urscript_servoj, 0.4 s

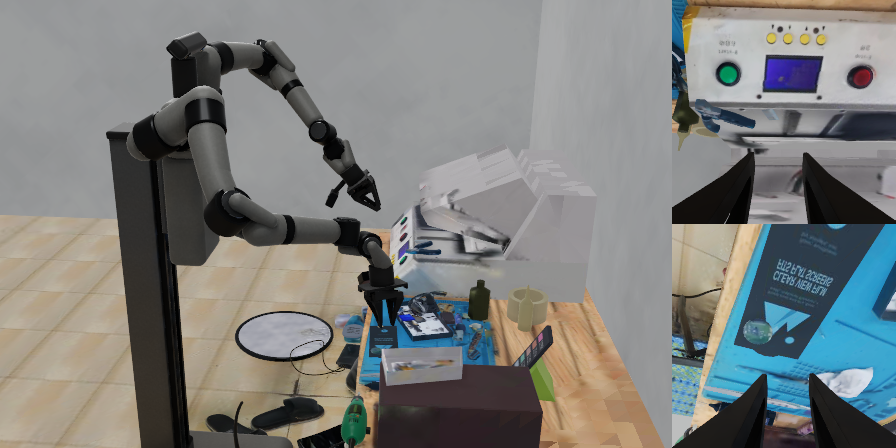R joints -29 39 -48 -96 -56 14 -78, 489 -182 78, 12 -18 -98, 89 46 3, 27. L joints -79 65 -101 -109 -73 -3 -31, 434 239 220, 62 3 -79, -5 100 0, 31. Camera 562 -1744 889, -11 93 -34, 99 12 0
servoj([-0.5122, 0.6756, -0.8346, -1.6743, -0.9703, 0.2531, -1.3560]) # right
rq_move(178) # right
servoj([-1.3849, 1.1266, -1.7714, -1.9027, -1.2770, -0.0568, -0.5415]) # left
rq_move(166) # left

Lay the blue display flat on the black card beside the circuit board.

servoj([-0.5915, 0.1743, -0.7339, -1.1586, -1.1226, 0.1486, -1.3918]) # right
rq_move(164) # left
